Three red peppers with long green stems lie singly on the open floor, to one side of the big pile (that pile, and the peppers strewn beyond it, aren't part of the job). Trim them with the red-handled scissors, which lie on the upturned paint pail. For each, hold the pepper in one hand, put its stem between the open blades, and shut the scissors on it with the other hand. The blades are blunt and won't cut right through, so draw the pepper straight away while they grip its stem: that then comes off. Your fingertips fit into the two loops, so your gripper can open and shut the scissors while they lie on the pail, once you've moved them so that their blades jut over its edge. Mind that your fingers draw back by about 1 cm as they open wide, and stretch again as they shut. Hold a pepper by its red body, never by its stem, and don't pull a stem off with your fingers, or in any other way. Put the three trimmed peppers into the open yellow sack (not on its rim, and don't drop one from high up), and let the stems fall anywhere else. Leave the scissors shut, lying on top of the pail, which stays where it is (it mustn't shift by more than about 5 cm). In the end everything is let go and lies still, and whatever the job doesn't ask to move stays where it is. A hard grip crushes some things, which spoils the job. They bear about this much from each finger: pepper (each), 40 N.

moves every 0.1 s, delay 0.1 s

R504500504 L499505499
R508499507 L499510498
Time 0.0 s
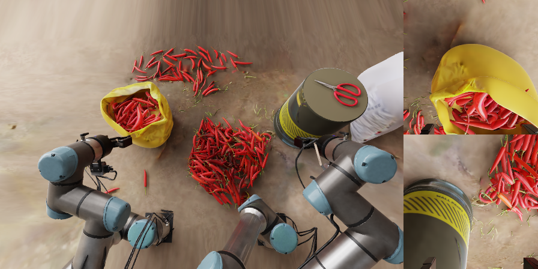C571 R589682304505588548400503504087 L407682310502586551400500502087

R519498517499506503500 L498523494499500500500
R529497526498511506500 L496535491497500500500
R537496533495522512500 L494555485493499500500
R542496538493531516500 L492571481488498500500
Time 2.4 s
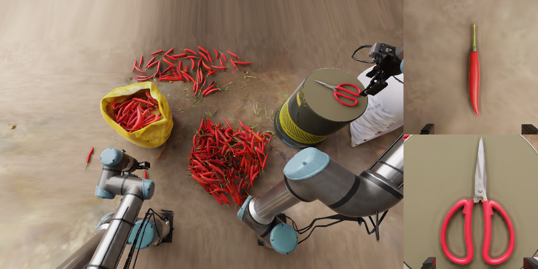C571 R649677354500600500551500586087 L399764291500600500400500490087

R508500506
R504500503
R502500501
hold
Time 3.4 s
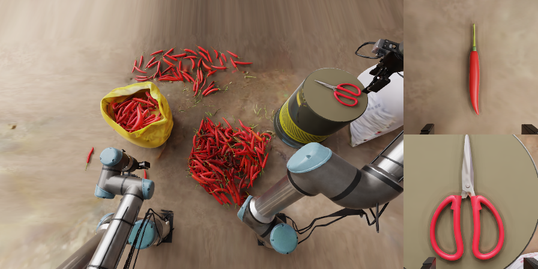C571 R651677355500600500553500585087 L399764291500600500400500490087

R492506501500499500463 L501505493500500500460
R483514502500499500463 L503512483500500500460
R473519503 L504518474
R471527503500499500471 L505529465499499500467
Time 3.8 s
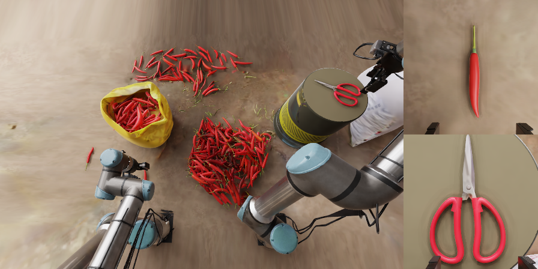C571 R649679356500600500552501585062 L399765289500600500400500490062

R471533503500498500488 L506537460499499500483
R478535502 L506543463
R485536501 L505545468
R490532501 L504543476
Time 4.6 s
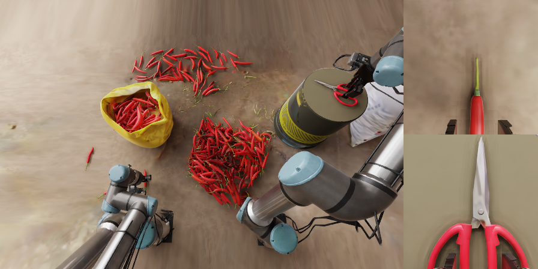C571 R642694357499600499551501586050 L401782277500600500401500489045

R498505500 L500510497500500500485
R499502500 L500506498500500500460
L500504499500500500460
L500502499500500500462
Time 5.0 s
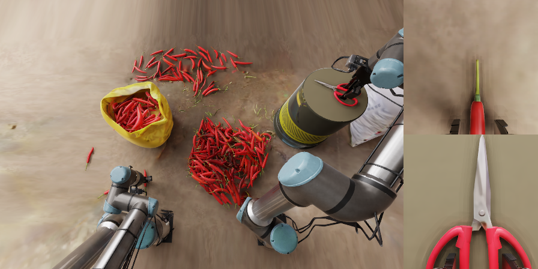C571 R642695357499600499551501586050 L401784276500600500401500489030

L500502499500500500470
L500501499500500500478
L500501499500500500486
L500500499499500500486
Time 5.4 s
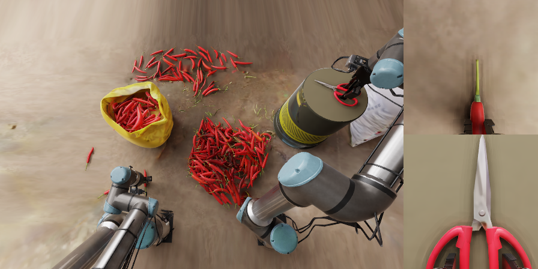C571 R642695357500600499551501586050 L401785276500600500401500489014

L500500499499500500486
hold
hold
hold
hold
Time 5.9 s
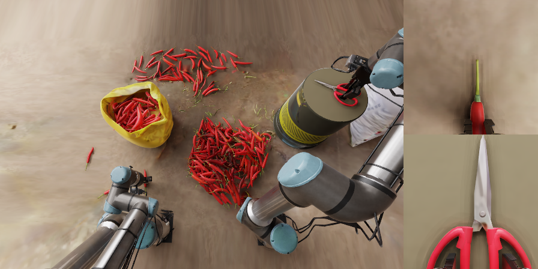C571 R641695357500600500551501586050 L401785276500600500401500489014

R500499500500501500460 L501494500
R500498500500501500460 L501489501
R497498500500498500460 L505473503
R494498499500495500490 L510459506501500500490
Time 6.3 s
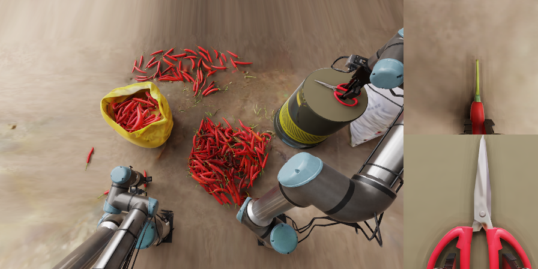C571 R641695357500600500551501586041 L401784275500600499401500489014

R486499498500487500460 L524442513503496499490
R478499496500481500461 L537430518505493498490
R467500494500471500461 L554425526508487495490
R458500493501463500461 L567423531511481492490
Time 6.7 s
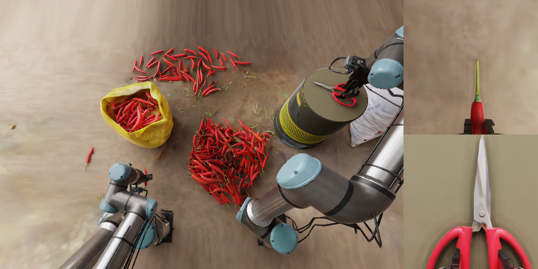C571 R638694356499600499541501591039 L407770279501600501401501486014

R452499491501456500490 L579427536514474487490
R447500491501452500490 L587431540516468482490
R450500491500455500490 L593437542515465477490
R454500492500459500490 L598441544514463474490
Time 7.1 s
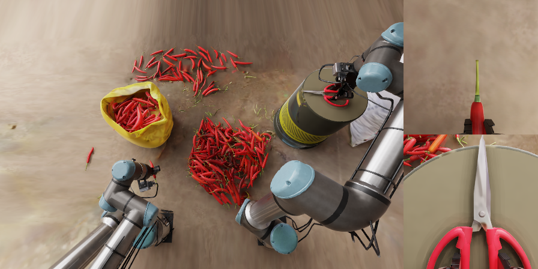C571 R626694355500600500506500600039 L426754287510599514407514465014

R464500494500468500490 L601446545512463470490
R473500495500476500490 L603449546510464467490
R483500497500485500490 L604453546506465464490
R490500498500491499490 L605455546504467462490
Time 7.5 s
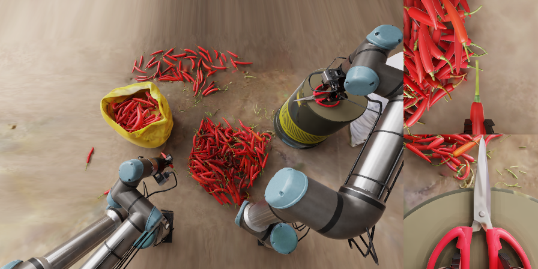C571 R618694354500600500480500598039 L450741297527592529429539442014

R494501498500495499514 L605457546500469460490
R495502499500498499511 L606459546497471459490
R495502498500499500516 L606461547493473457490
R495503498500499500516 L607462547490476456490
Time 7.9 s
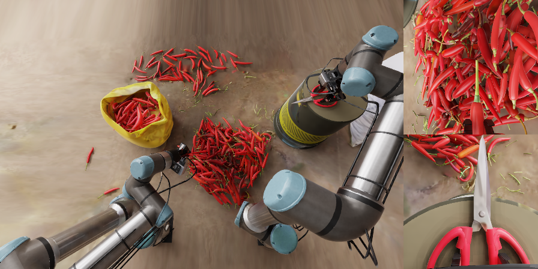C571 R616695353500600500476500597039 L476732308547580537463557426014

R496503499500500500527 L607463547487479455490
R497504499500500500514 L607464546484481455490
R498505500500500500525 L607465546481485455490
R499506500500500500523 L607465546478487455490
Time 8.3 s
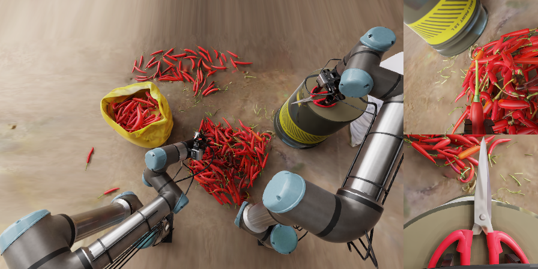C571 R615695353500600500476500597061 L502723318567563539498554416014

R499506500500500500527 L607466545475491456490
R500506500500500500522 L606467545473493457490
R500505500500500500516 L606469545472496460490
R500503500500500500510 L606470544473499464490
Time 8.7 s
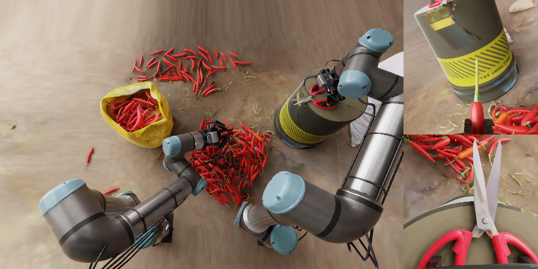C571 R615697353500600500476500597083 L529715328583544533521530407014

R500502500500500500505 L604473543477501471490
L601475541481502477490
L594479536486502484490
L586482532491501489490
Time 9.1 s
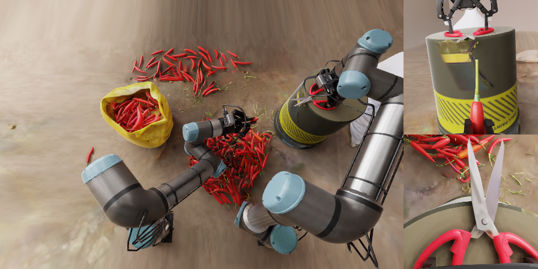C571 R615697353500600500476500597087 L554709337592530525524506403014

L573486527495501494490
L562490522497500496490
L547493517
L535495512
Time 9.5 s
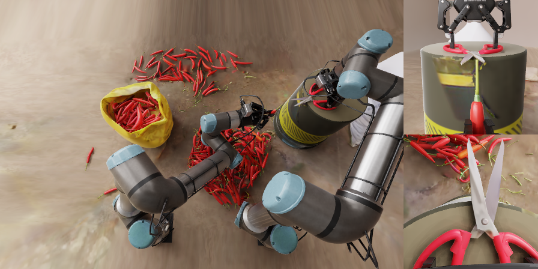C571 R615697353500600500476500597087 L571706343594526523524500403014

L522497508
L513497505
L507498503
L504498501
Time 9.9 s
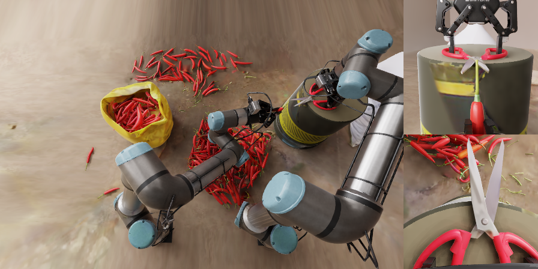C571 R615697353500600500476500597087 L576706344594526523524499403014

L502498501
L501498500
L501498501
hold
hold
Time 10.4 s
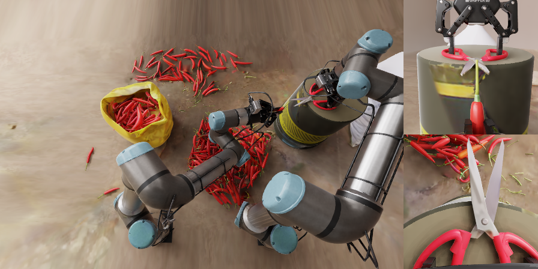C571 R615697353500600500476500597087 L577706344594526523524499403014

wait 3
L503501501
L507501503
L516501506
L524501509
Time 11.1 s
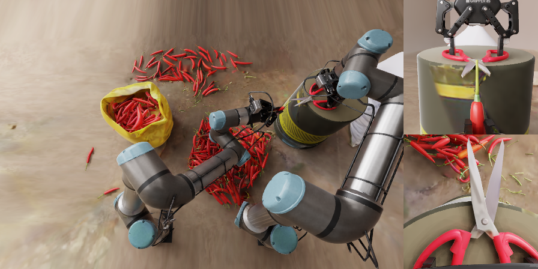C571 R615697353500600500476500597087 L578706345594526523524500403014

L528501510
L529501510
R500496500500500500489 L525500508
R500493500500500500489 L520500506
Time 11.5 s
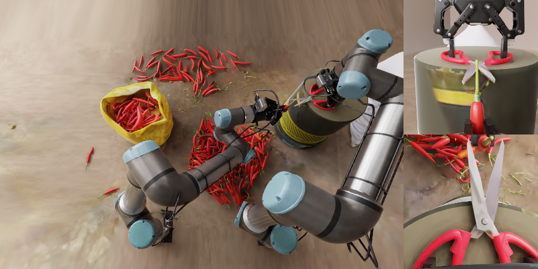C571 R615697353500600500476500597087 L585706347594526523524500403014

R500491500500500500474 L513500503
R500490500500500500474 L508500502
R500492500500500500466 L504500501
R500494501500500500472 L502500500
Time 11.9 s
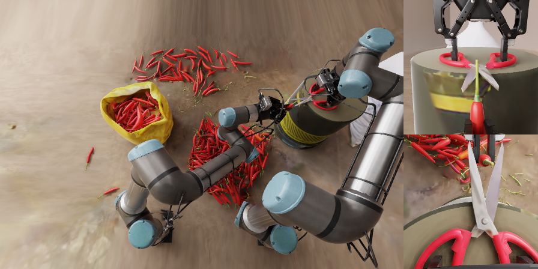C571 R615695353500600500476500597069 L588706348594526523524500403014

R500497501500500500460
R501498501500500500460
R501499501500500500460
R501499501500500500460
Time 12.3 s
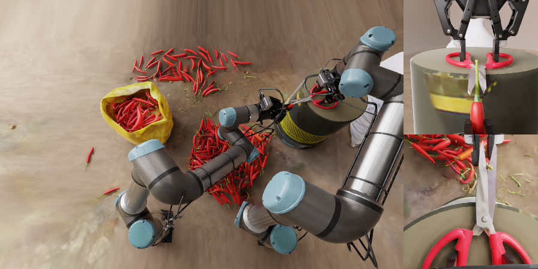C571 R615694353500600500476500597047 L588706348594526523524500403014

R500500501500500500460
R500500501500500500460
R500500500500500500460
R500500500500500500460
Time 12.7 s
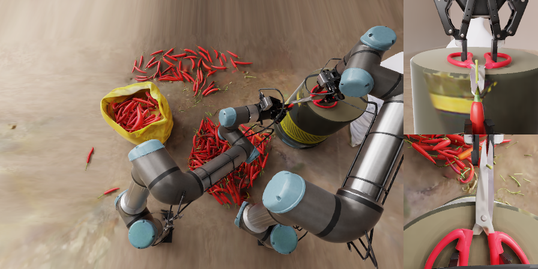C571 R615694353500600500476500597043 L588706348594526523524500403014

R500500500500500500460
hold
L500502500
L499504500
L498508499
L497512499
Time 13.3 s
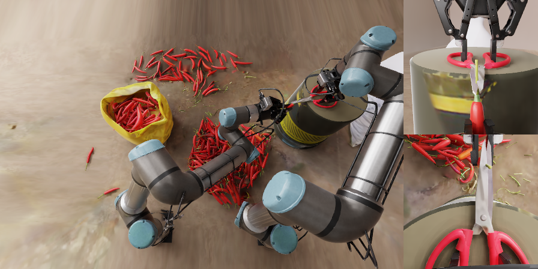C571 R615694353500600500476500597042 L588706348594526523524500403014

L494515498
L491516498
L477515495
L464515492
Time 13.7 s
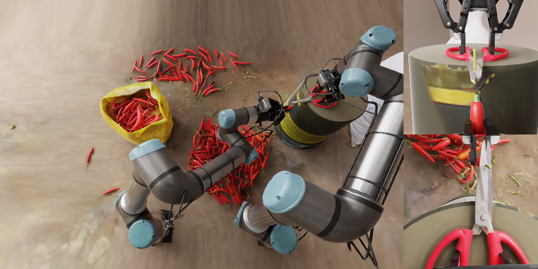C571 R615694353500600500476500597042 L587710347594526523524499403014

L441509493499498502490
L423502495498497503490
R500501500500500500514 L407496506495493506490
R500503500500500500511 L397493516493489509490
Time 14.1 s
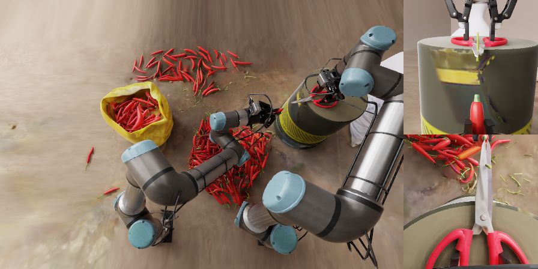C571 R615694353500600500476500597042 L572712346593528524525499403014

R500504500500500500525 L391491525489483513490
R500506500500500500525 L388490530485479516490
R500507500500500500537 L385489529482475519490
R500507500500500500524 L383489526480473520490
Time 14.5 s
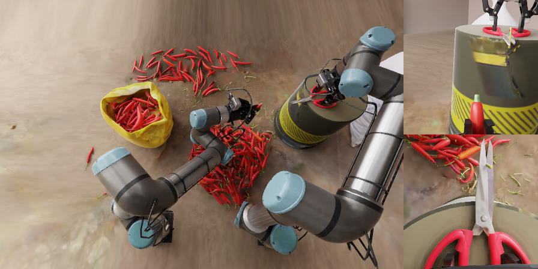C571 R615695353500600500476500597059 L547710353585541533539493408014

R500506500500500500529 L381488520479472521490
R500505499500500500521 L380488516478471521490
R500504499500500500515 L379488511477471521490
R500502499500500500509 L379488508477471520490
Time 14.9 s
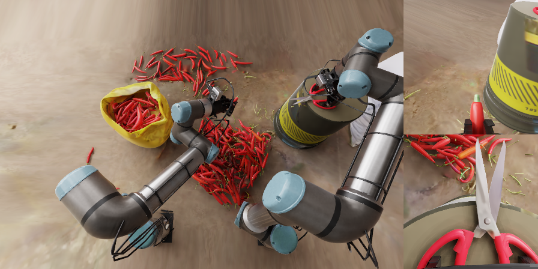C571 R615697353500600500476500597083 L520708359567562542561488422014

R500501499500500500505 L379487505476471519490
L379486503476471519490
L379486500475471518490
L379485499475472518490
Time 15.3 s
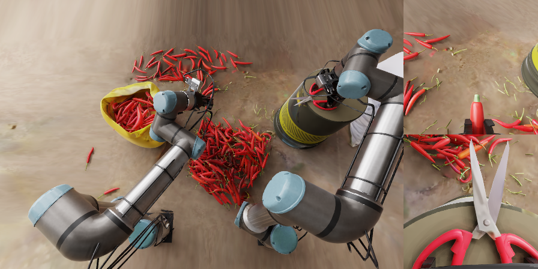C571 R615697353500600500476500597088 L491705362544580541580486441014

L379485497474472517490
L379485496474473517490
L379487495474473516490
L379490495473474515490
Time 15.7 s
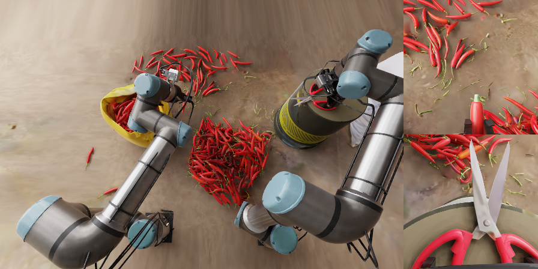C571 R615697353500600500476500597088 L463702363523592531593489464014

L379496495473475514490
L380501495474476512490
L381510495477479510490
L383518495480482508490
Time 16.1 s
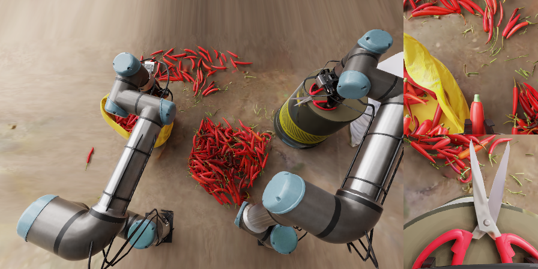C571 R615697353500600500476500597088 L434702363507599513599495485014

L394531495485487506490
L404541496490491504490
L424550497494495503490
L440556498497497502490
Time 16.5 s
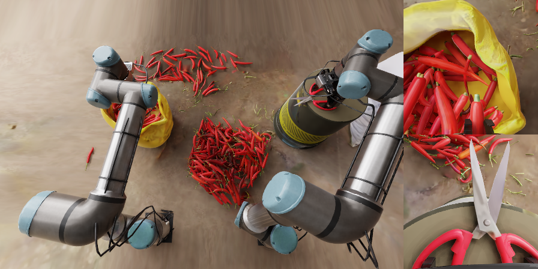C571 R615697353500600500476500597088 L410709363501600501600499496014

L459555498
L472551499
L483541499
L489531499
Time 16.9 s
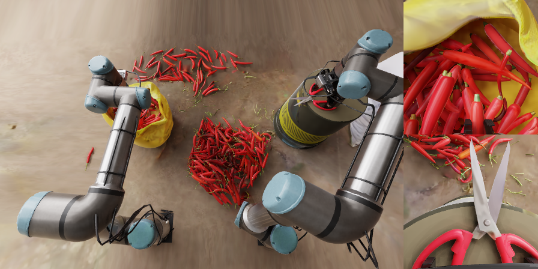C571 R615697353500600500476500597088 L401722363500600500600500497014

L494520499
L496512499
L497507499
L497504499
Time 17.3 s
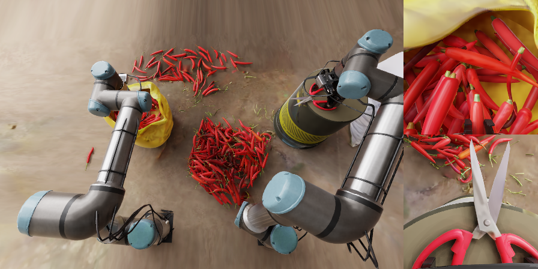C571 R615697353500600500476500597088 L400726363500600500600500497014

L497502500
L498501500
hold
hold
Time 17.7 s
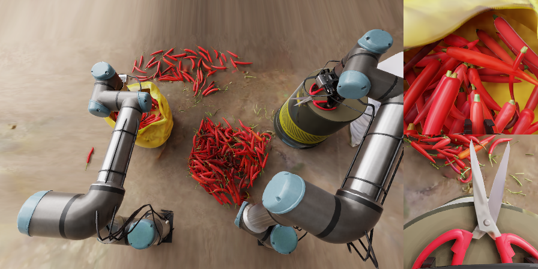C571 R615697353500600500476500597088 L399727363500600500600500497014

hold
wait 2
L500499500500500500518
L500499500500500500518
L500494500500500500520
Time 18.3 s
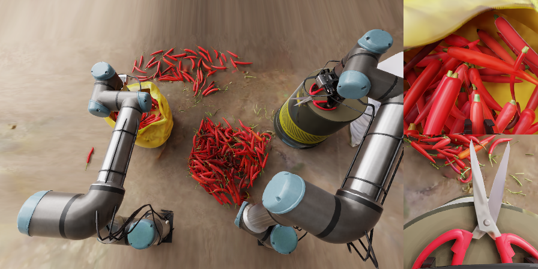C571 R615697353500600500476500597088 L399727363500600500600500497014

L500489500500500500520
L497474499500500500519
L494461498
L478445493500493500500
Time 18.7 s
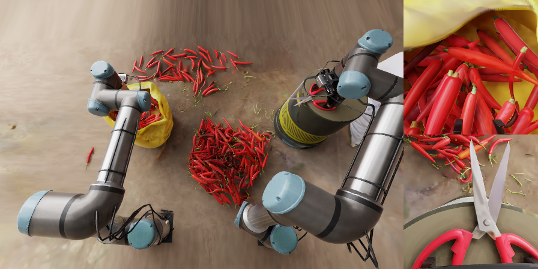C571 R615697353500600500476500597088 L399724363500600500600500497034

L463434489500487500500
L446440484500473500512
L433449480501461500512
L428465478501451500512
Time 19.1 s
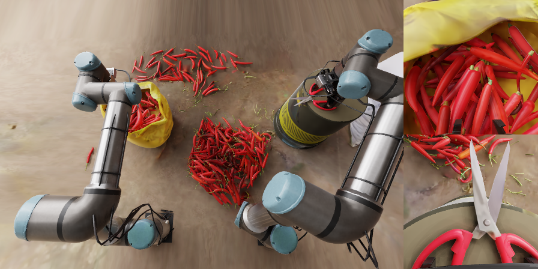C571 R615697353500600500476500597088 L389710361500600499599501512034

L428477478501445500512
L429489478501442500505
L430496479501441500500
L431503479500440499500
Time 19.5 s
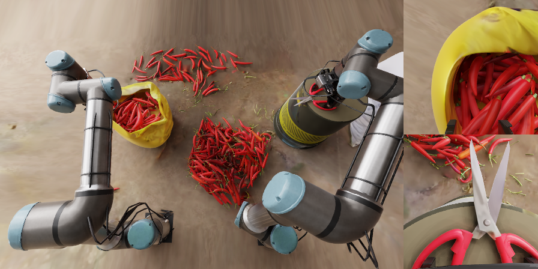C571 R615697353500600500476500597088 L372705357500600500584500555046

L432508479500440499500
L433511479500440499500
L434514478500440500500
L435517477500440500500
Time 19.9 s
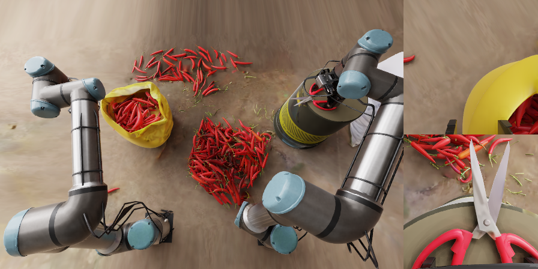C571 R615697353500600500476500597088 L355707352500600500547500588045

L436520477500439500500
L438524475500439500500
L440528474500439500500
L443532472500440500500
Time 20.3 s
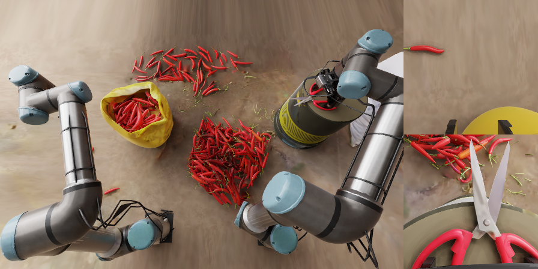C571 R615697353500600500476500597088 L340711347500600500498500600045

L445535471500440500500
L450540470500440500500
L454544469500440500500
L460550469500440500500
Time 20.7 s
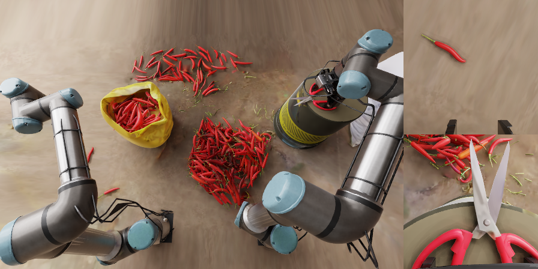C571 R615697353500600500476500597088 L326720341500600500450500587045

L465553468500440500500
L469559468500439500500
L472563467500439500500
L474572467500444500500
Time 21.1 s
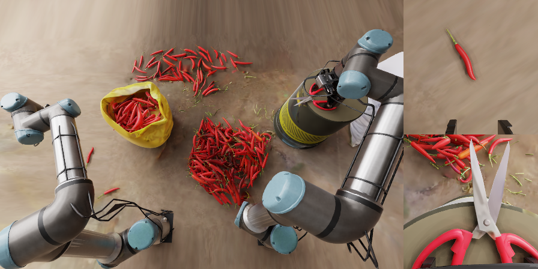C571 R615697353500600500476500597088 L318733334500600500414500552045

L475581466500449500500
L479580471500462500500
L483576476500473500500
L489561483500484500500
